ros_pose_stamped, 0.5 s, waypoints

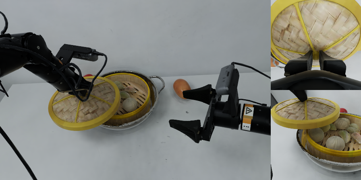R 315 -83 183, 43 87 -25, 89 -45 -1, 98. L 405 198 171, 40 -15 -90, 35 94 0, 13. Camera 9 7 551, 72 5 -70, 1 -100 -7
right_pose: {position: {x: 0.3154, y: -0.0828, z: 0.1830}, orientation: {x: -0.674, y: -0.412, z: -0.520, w: 0.325}}
right_gripper: {position: 0.0982}
left_pose: {position: {x: 0.4053, y: 0.1977, z: 0.1713}, orientation: {x: 0.171, y: 0.961, z: -0.041, w: 0.215}}
left_gripper: {position: 0.0133}

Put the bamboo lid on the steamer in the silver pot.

right_gripper: {position: 0.0984}
left_pose: {position: {x: 0.4682, y: 0.1077, z: 0.1626}, orientation: {x: 0.170, y: 0.959, z: -0.039, w: 0.223}}
left_gripper: {position: 0.0000}
